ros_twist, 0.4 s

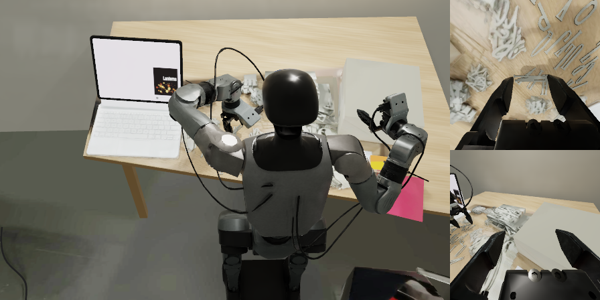R 231 -283 182, 88 37 -28, 37 -93 -5, 82. L 272 97 40, -14 -12 -98, -71 70 1, 51. Camera -601 159 1236, 55 -2 -83, -3 -100 0

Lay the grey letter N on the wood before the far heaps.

right_twist: {linear: {x: 0.000, y: 0.000, z: 0.000}, angular: {x: 0.00, y: 0.00, z: 0.00}}
right_gripper: {position: 0.082}
left_twist: {linear: {x: 0.079, y: -0.008, z: -0.001}, angular: {x: 0.02, y: -0.01, z: 0.69}}
left_gripper: {position: 0.047}
